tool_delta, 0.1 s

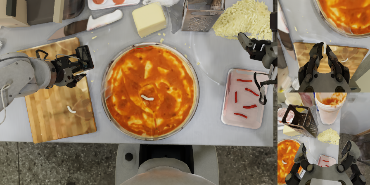R 247 609 155, -13 58 80, 99 3 15, 121. L -282 761 63, 33 94 11, 30 0 -95, 8. Camera 833, -11 99 -1, 99 11 0

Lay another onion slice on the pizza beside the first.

L528519509500500496492
